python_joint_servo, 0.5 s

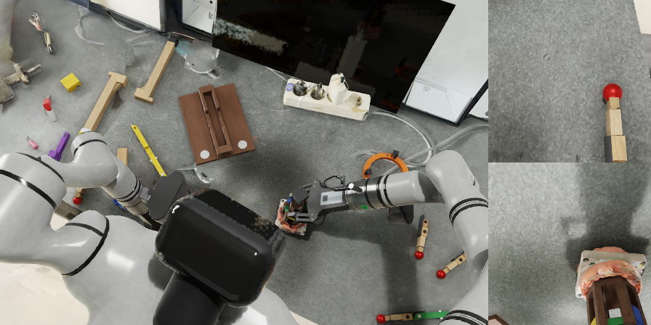R joints 61 91 -154 -43 -39 -66 248, 293 -18 103, -28 64 -71, -92 -39 0, 36. L joints 12 -91 121 116 134 74 -126, 125 212 17, 1 -25 -97, -100 -6 0, 34. Camera 2 -65 1013, 32 19 -93, 51 -86 0
right.servo_j([1.073, 1.591, -2.689, -0.757, -0.676, -1.150, 4.325])
right.gripper.move(0.036)
left.servo_j([0.213, -1.580, 2.106, 2.032, 2.345, 1.294, -2.205])
left.gripper.move(0.034)

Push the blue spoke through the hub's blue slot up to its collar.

right.gripper.move(0.037)
left.servo_j([0.209, -1.598, 2.119, 2.007, 2.362, 1.281, -2.198])
left.gripper.move(0.000)
